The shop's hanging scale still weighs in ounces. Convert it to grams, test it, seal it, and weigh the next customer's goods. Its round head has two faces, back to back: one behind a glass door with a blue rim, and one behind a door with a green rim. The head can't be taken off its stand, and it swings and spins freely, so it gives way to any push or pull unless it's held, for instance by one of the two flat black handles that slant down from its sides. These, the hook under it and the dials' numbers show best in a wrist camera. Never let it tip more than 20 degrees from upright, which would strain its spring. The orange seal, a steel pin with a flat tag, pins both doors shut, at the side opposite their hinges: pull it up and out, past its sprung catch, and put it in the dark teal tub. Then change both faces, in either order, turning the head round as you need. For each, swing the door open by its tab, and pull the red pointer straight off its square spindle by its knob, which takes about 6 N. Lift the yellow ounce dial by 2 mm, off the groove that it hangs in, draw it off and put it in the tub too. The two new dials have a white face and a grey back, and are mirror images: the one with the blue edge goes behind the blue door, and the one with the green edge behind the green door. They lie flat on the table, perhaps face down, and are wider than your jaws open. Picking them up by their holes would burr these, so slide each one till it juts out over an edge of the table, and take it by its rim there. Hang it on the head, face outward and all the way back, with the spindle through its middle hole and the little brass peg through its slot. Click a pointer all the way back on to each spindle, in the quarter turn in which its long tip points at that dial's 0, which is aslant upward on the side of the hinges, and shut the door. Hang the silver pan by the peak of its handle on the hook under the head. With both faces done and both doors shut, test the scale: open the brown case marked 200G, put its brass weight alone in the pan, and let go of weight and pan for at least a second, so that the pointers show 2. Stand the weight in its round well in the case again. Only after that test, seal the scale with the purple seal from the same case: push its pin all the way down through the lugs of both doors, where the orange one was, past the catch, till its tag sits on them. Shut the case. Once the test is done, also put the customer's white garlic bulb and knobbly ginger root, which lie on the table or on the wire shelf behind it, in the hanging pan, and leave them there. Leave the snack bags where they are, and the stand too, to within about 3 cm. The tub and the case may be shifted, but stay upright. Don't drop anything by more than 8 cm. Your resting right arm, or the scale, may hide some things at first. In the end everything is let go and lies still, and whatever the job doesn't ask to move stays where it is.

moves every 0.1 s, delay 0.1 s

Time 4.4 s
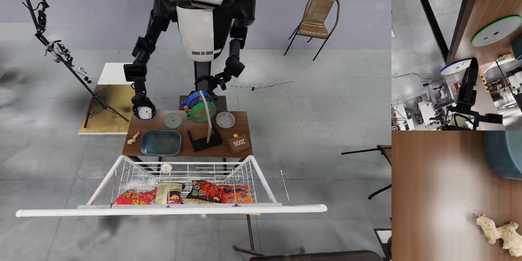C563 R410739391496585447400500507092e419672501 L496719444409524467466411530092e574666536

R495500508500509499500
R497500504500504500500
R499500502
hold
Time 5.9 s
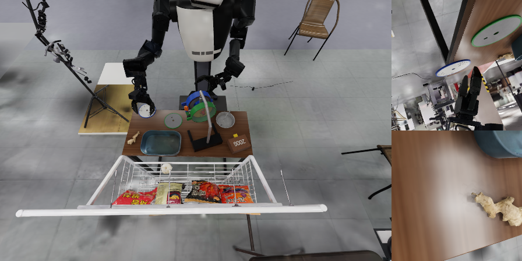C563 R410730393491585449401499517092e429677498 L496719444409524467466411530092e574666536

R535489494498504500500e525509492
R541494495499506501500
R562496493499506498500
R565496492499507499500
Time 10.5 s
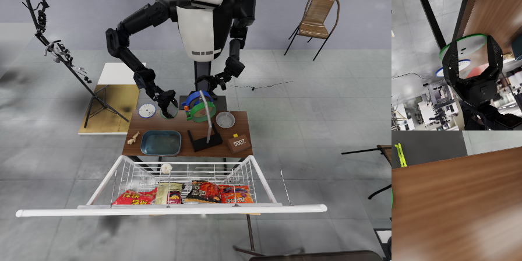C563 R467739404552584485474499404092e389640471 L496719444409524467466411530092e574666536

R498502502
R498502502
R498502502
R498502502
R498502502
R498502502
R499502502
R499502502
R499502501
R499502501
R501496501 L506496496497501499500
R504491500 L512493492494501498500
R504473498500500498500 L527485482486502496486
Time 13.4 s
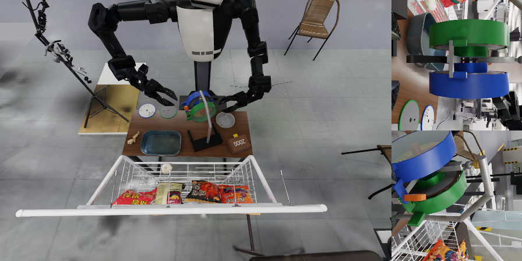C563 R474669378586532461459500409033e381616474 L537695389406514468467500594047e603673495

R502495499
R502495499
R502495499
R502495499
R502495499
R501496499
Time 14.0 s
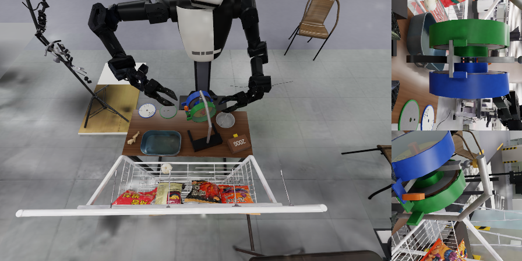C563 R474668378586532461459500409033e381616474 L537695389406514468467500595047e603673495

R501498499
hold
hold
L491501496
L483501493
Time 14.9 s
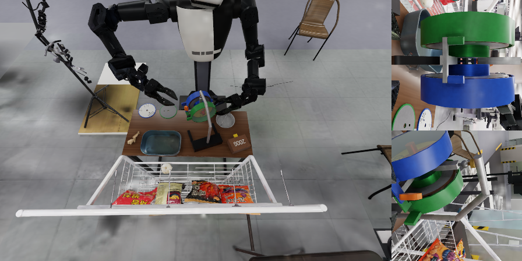C563 R474667378586531461459500409033e381616474 L525696384406514468468500595047e598675491

L493502496500500500460
L498501499500500500460
L500500499500500500462
L500500500500500500480
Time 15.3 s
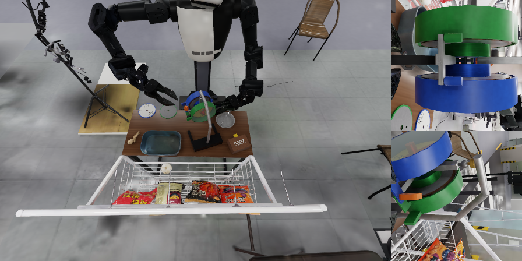C563 R474667378587531461459500409033e381617474 L523696383406514468468500595011e597676489

L500500500500500500489
L500500500500500500489
L500500500500500500489
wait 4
R505502498500498500500
R511503495
R520505489500496499500
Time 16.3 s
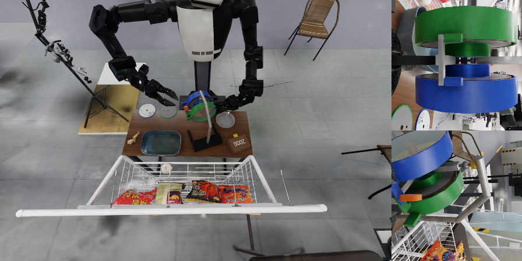C563 R477668377587531462460500408033e382622472 L523696383406514468468500595011e597676489

R527507486500493499500
R527506486500496499500
R523505488499498500500
R516505493
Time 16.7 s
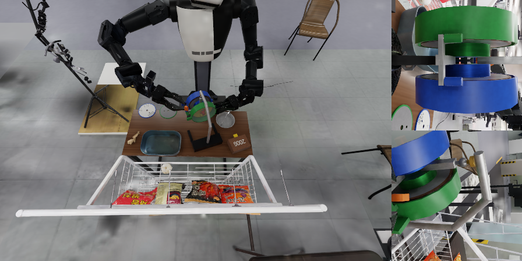C563 R487671372589531468466500406033e387634467 L523696383406514468468500595011e597676489

R511504496
R505503498501500500468
R501502500501500500468
R499501500500500500476
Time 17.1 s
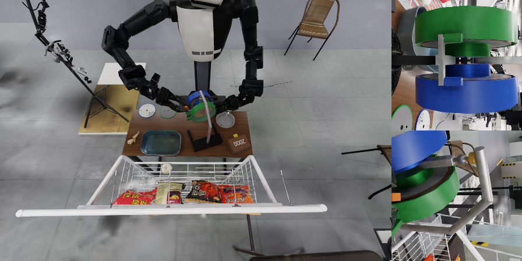C563 R490672371590531469467500406008e389638464 L523696383406514468468500595011e597676489

R499500500500500500493
R499500500500500500493
R499501500500500500493
R499501500
R499501500
R499501500
R499501500
R500500500
R500500500
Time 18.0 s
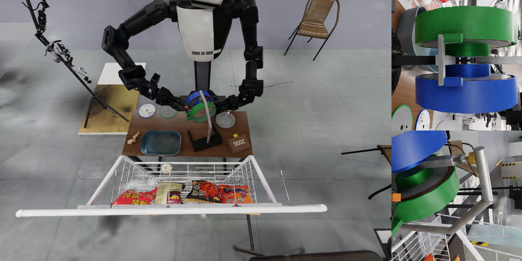C563 R490672371590531469467500406008e389637464 L523696383406514468468500595011e597676489

R500493500
R499486500
R499475500
R500469499
R497470499500501500493
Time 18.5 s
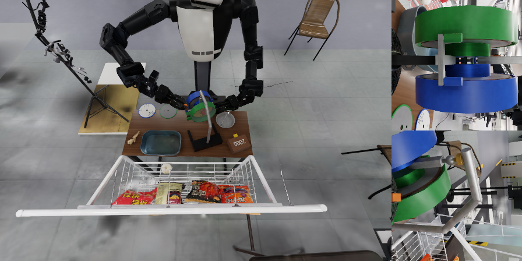C563 R490665371590531469467500406008e388634465 L523696383406514468468500595011e597676489

R493473499
R482486496501504502493
R473496494502506503493
R458510489504510505493
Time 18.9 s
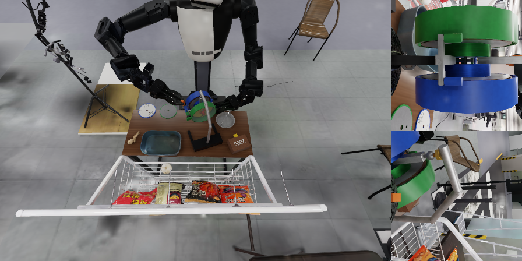C563 R483658369587534464462501408008e385627466 L523696383406514468468500595011e597676489

R448518482505513506493
R446530478505515507493
R449536477505515506493
R454543477506514506493
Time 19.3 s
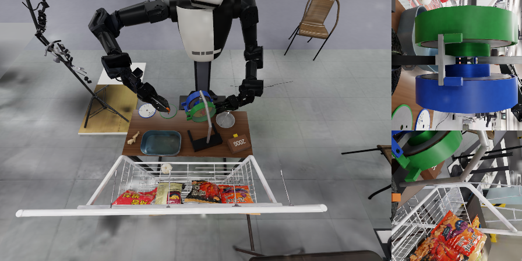C563 R462669360575543450443503418008e383623470 L523696383406514468468500595011e597676489

R456547476506514506493
R462550477506514505493
R464551477506514506493
R468553478506514506493
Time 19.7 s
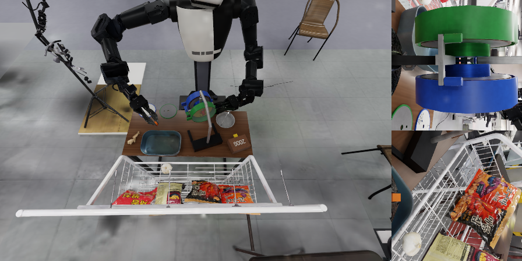C563 R444689350559554440427503431008e385629468 L523696383406514468468500595011e597676489

R470554478505514505493
R476554482505513505493
R481552484505512505493
R490541489503508503493e518527492
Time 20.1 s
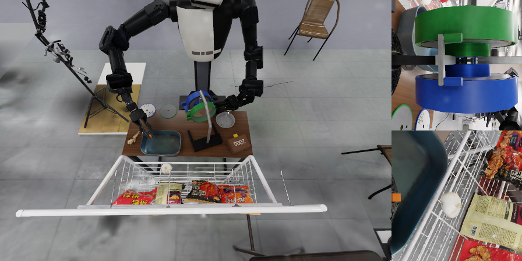C563 R434711342542563434415500447008e391640464 L523696383406514468468500595011e597676489

R495534495502505501493e515522495
R497524498
R498517500
R501508500500500500525
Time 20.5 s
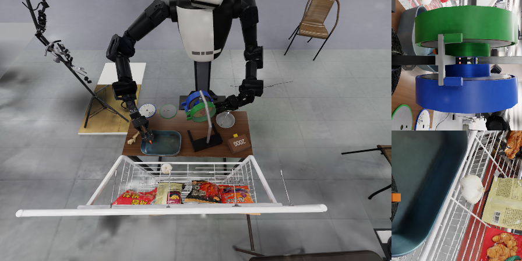C563 R432722340538564433413500450008e396647461 L523696383406514468468500595011e597676489

R502503501500500500525
R502500501500499499521
R502500501500499499509
hold
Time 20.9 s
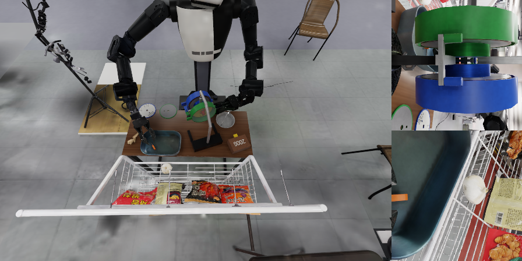C563 R432722340538564433413500450031e396648462 L523696383406514468468500595011e597676489

hold
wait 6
R498493504
R496486507
R494473515499499500500
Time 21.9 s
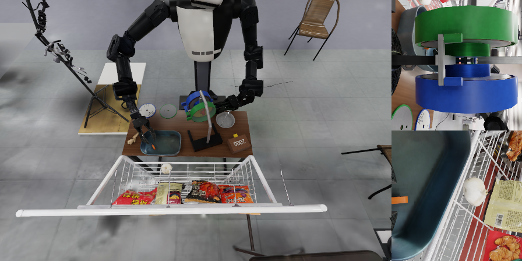C563 R432720342539564434414501450032e393645464 L523696383406514468468500595011e597676489

R496465522499497499500
R506464529497491496500
R517466534494486493500
R524469543494482490500
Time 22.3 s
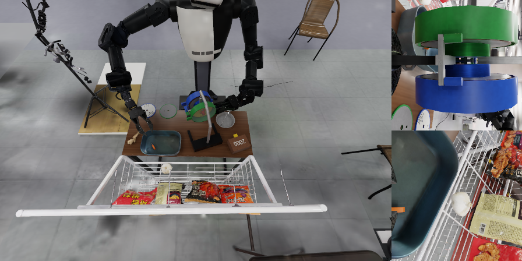C563 R434705353551557436420503440032e386633471 L523696383406514468468500595011e597676489

R528467547494480489500
R529467546493480489500
R532468545493479489500
R538470541493478489500
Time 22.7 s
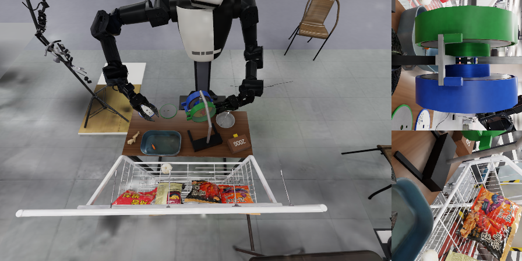C563 R447690372577540451444507418032e382625476 L523696383406514468468500595011e597676489

R543471535492478488500
R548476526492480488500
R548479516493481489500
R543485505495487491500e519546494
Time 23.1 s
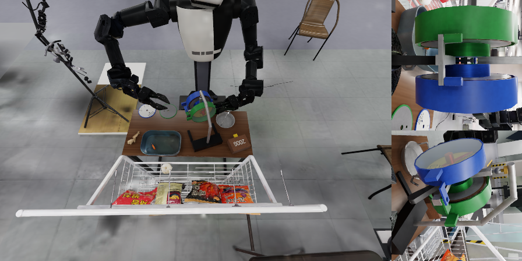C563 R467680385595522476474505404032e385632476 L523696383406514468468500595011e597676489

R537491497496492494500e519538492
R525496496498496497500
R515498495
R506500497
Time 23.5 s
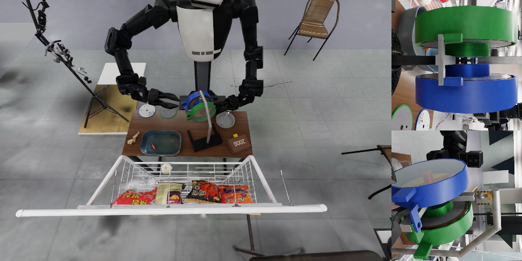C563 R478679384597516482481503402032e390643473 L523696383406514468468500595011e597676489

R503499499
hold
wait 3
R508500500499501500500
R515500500498501501500
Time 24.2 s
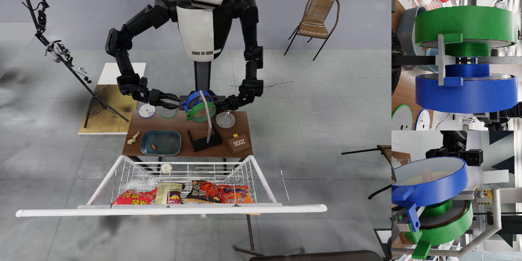C563 R479678383597516481480502402032e390645473 L523696383406514468468500595011e597676489

R517501502
R516501501
R507500508500502500500 L500500501500497500490
R499499516500503500500 L499500503500495500490
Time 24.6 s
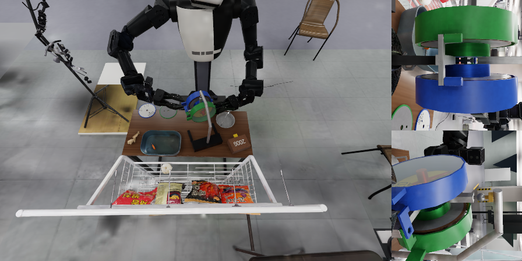C563 R485679384596516479479501402032e390643474 L523696383407514467467500594011e596676491

R493500532500506500500 L497500506500490500490
R493500543500509500500 L496500508500486500490
R497502553502509500500 L494500510501484501490e495497538
R501502555503509500500 L494500510501484501490e495495537
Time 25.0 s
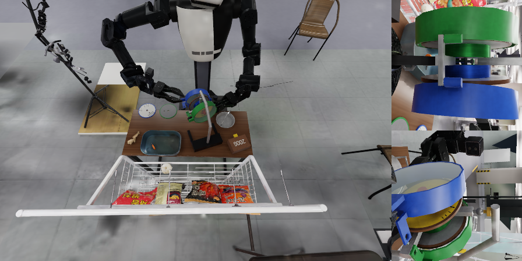C563 R482678398592516465465499406032e383628479 L522696385415514450449500586011e593676502

R506502556503509500496 L492500512500484501490
R509503556503509500500 L491500512500484501490
R513502555503510500495 L489500512501483501490e487493533
R516501552503512500500 L488500512501482501490e489491530
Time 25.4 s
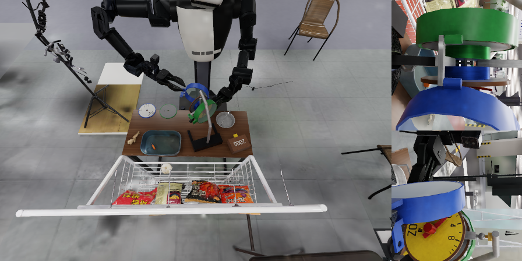C563 R484678418585517450450499414029e380611476 L520696388431514429429501570012e588674516

R519499545503511499500 L487500512501483501490
R520499538502511499500 L486500511501484501490
R514499524501508499500 L488500508500489501490e497496509
R510499515502504499500 L490500506500494501490e511498499
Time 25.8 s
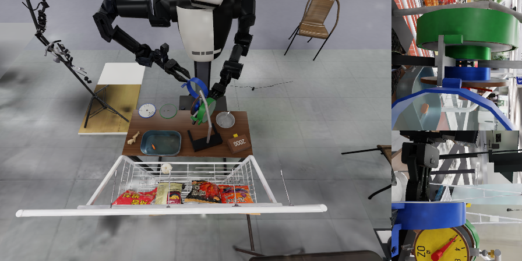C563 R491678432576517438437500422027e380613478 L517696391449514415414500551012e583672525

R504501506 L494500504
R502500504 L494500503
L497500502
L497500502
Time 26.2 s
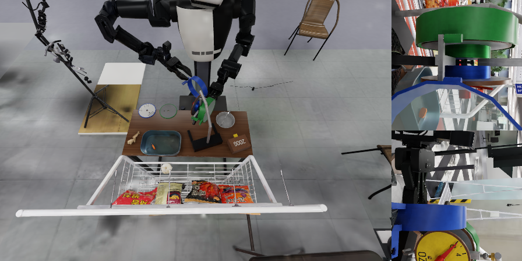C563 R492678434575518437436501423027e380615480 L516696391451514414413500549011e585671525

L497500502
L497500502
L497500502
L498500501
L498500501
hold
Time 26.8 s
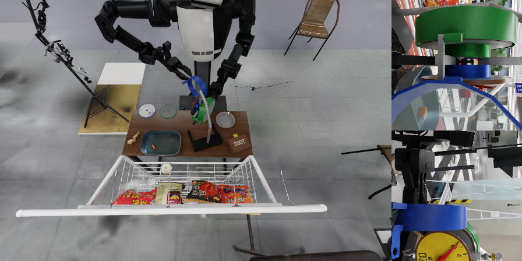C563 R492678434575518437436501423027e380614479 L516696392451514414413500550011e586671524

hold
R493498506
R486497512
R478498513 Le512500494
R473498512500501500500 Le516500492
R473501496499501499500
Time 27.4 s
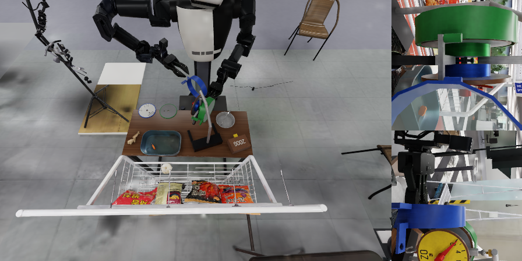C563 R485675439576517437436501423027e380609476 L516696392451514414413500550011e588671523

R476504481499502499500
R474505459497503499506 L502500498500504500490
R473505446496502497506 L504500497500508500490e520499487
R485503440494503497508 L508500494500512499490e528498480
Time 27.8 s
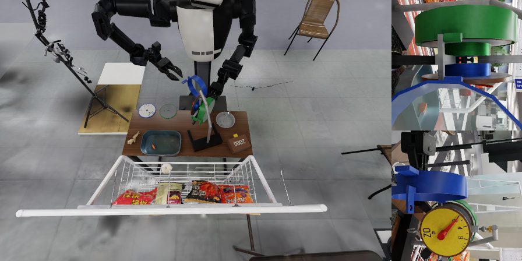C563 R475677426575513435434503425031e380610476 L516696392445514417416499555011e593671520

R497502441494504497505 L509500493500516499490
R516499446494504496505 L508499493499512499490
R529498449494504496500 L507499494499507499490
R535494458495504495500 L504500497
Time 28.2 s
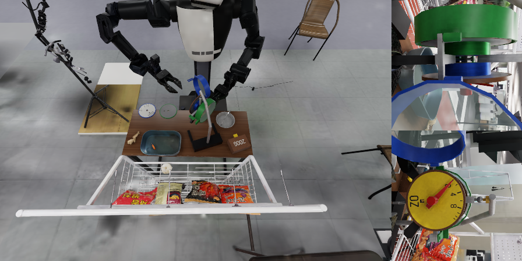C563 R481680405573507432431501427037e382625484 L518696390432514428428500569011e601670513

R535492466496503496500 L503500497
R525493478497502497500 L502499499
R516494486498501498500e513525506 L501499499
R507498493e508513505
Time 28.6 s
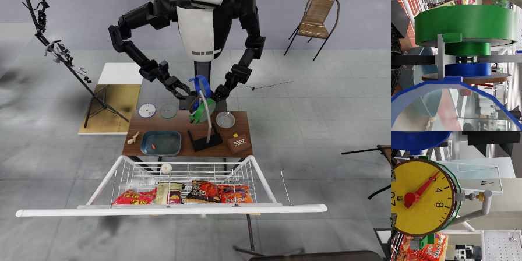C563 R492679396571502430430501429037e388642491 L518696390431514429428500570011e602670512

R501496496
R499498498
R500499498
R499499498
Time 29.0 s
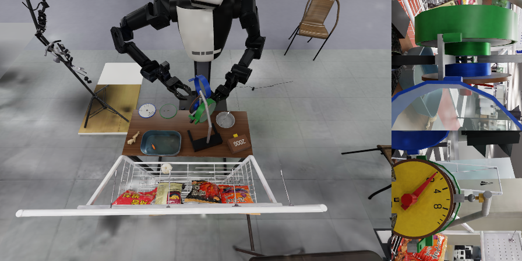C563 R492679395571501429429501429037e389645492 L518696390431514429428500569011e602670512

R499499498
R499499498
R499499498
R499499498
R499499498
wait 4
R506500493
R512500487499499500500
R517499482
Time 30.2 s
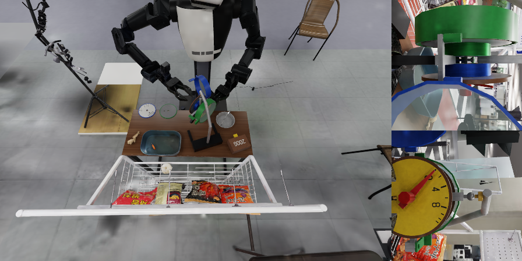C563 R494678392571500430430501429037e391648491 L518696390431514429428500569011e602670512

R520500479
R517499483500499500493
R512500488500499500493
R506501494500500500464
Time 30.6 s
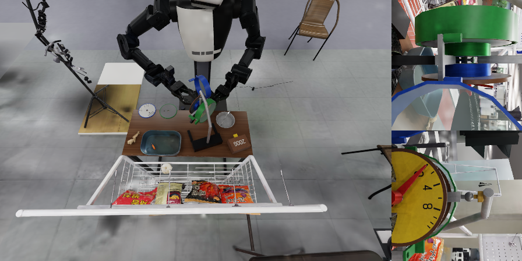C563 R501678385572500430430500428033e396654488 L518696390431514429428500569011e602670512

R503501499500500500468
R501502501500500501478
R500501500500500501484
R500501500500500500484
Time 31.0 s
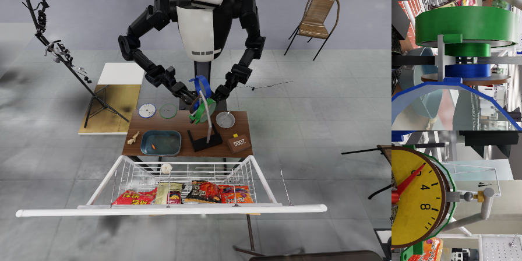C563 R501678385572500430430500428017e397656487 L519696389432514428428500569011e602670512

R500501500500500500484
hold
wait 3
R495501505
R490501509
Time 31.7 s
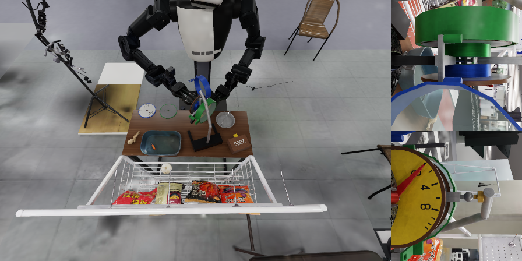C563 R501678385572499431431500428017e396654488 L519696390431514429428500569011e602670512

R484502515500500501490
R480503518501499502490
R479506517501495507490
R478509513500492511490
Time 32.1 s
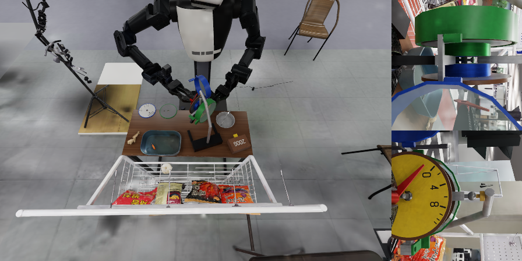C563 R493680391574504433433498426017e390645488 L518696390431514429428500569011e602670512

R478513507499487517490
R478520504499484523490
R476521499498483526490
R478521498498482526490
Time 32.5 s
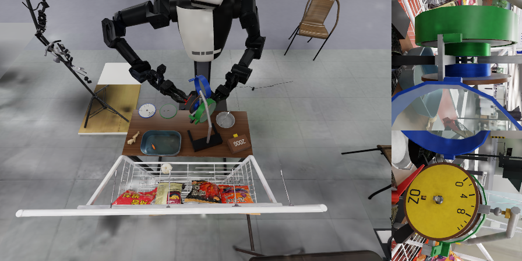C563 R484688394582527450454480413017e383630482 L518696390431514429428500569011e602670512

R480521496498482525490
R482521496499482525490
R485521495499482525490
R489519493498482525490
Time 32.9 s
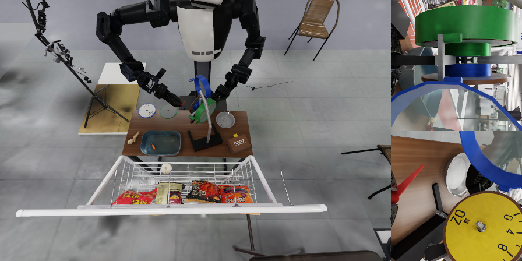C563 R476699394577558473491468406017e383628476 L518696390431514429428500569011e602670512

R492520493498483524490
R495520493498483523490
R499521494498482524490
R501522494498482524490
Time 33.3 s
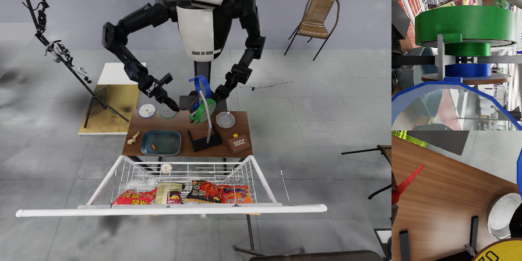C563 R472710393554584490529470409017e389639468 L518696390431514429428500569011e602670512

R506523494499482524490
R506526494500482524490
R509524494500483522490
R508523495499484521490
